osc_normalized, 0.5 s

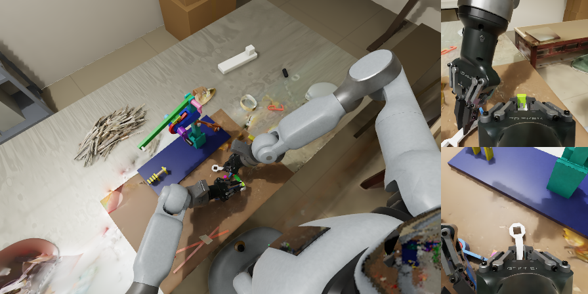R 423 -75 26, 35 33 -88, 68 -74 -1, 14. L 314 -89 60, -16 -85 -50, -98 19 0, 16. Camera 138 129 960, 36 -24 -90, -55 -83 0

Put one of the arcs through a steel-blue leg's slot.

[-0.023, 0.005, 0.004, 0.001, -0.005, -0.003, 1.00, 0.000, -0.001, 0.002, 0.000, 0.000, 0.000, 1.00]
